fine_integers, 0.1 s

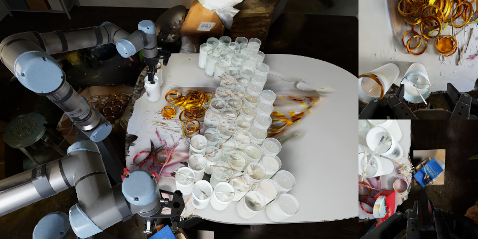R 362 -283 262, 0 0 -100, -21 -98 0, 26. L 392 439 190, 0 -1 -100, -21 -98 1, 88. Camera 428 -445 1040, 7 57 -82, 99 -12 0
36193,-28334,26201,-31209,3364,-54,2635,39188,43902,18997,31177,-3304,88,8760

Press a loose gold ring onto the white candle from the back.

36194,-28333,26186,-31214,3345,-52,2661,42018,40132,19121,30732,-4282,-271,7860
